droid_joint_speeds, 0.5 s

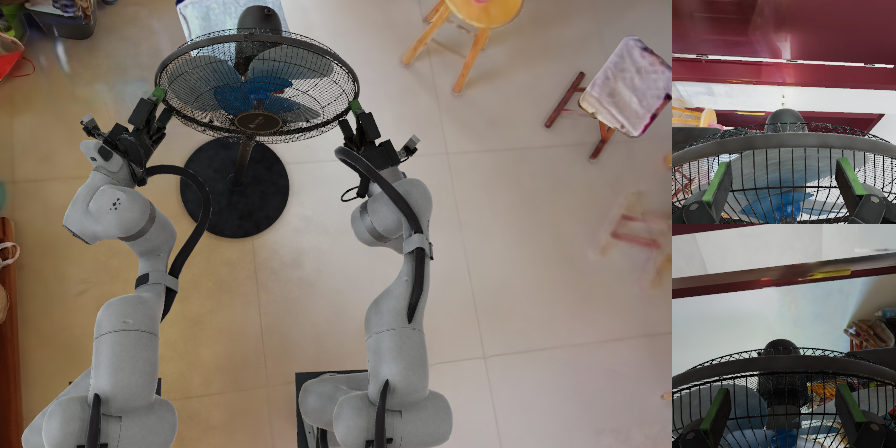R joints 3 -22 -4 -129 123 152 -32, 622 -275 975, 92 39 1, -2 7 -100, 91. L joints 44 -28 -51 -125 -136 144 25, 635 117 972, 88 -48 2, 3 8 100, 91. Camera 0 -3 2250, 26 -17 -95, -5 -98 17

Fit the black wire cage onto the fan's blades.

[0.00, 0.02, -0.01, 0.02, -0.01, -0.01, 0.00, 0.00, 0.02, 0.02, -0.01, 0.01, -0.01, 0.01, 0.02, 0.00]
